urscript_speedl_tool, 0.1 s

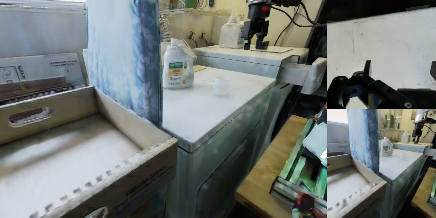R 370 96 703, 3 100 -4, -82 0 -58, 88. Camera 258, -1 46 89, 100 2 0

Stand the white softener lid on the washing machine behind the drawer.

speedl(in_tool([-0.034, 0.138, 0.028, 0.00, -0.04, 0.08]), a=5)
rq_move(1)
